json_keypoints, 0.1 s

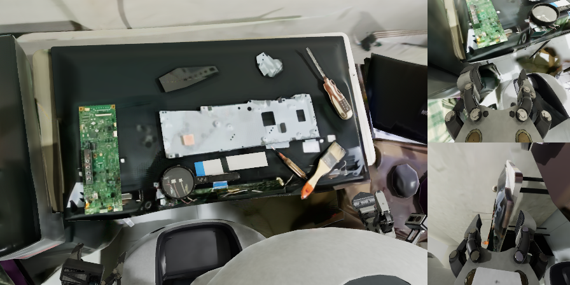R 150 -378 32, 100 7 2, 2 -8 -100, 77. L 116 269 55, 81 -28 -52, -33 -94 -1, 78. Camera 177 179 911, 16 -20 -97, -14 -97 18
{"right": {"points": [30.6, -386.1, 29.6, 149.3, -374.2, 80.1, 151.3, -381.6, -16.9]}, "left": {"points": [18.7, 301.8, 117.7, 99.8, 222.5, 55.1, 131.7, 314.7, 55.7]}}

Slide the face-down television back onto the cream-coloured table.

{"right": {"points": [18.5, -389.8, 35.2, 137.8, -378.2, 85.0, 138.8, -385.4, -13.4]}, "left": {"points": [18.8, 301.8, 117.7, 99.7, 222.2, 55.2, 131.9, 315.0, 55.7]}}
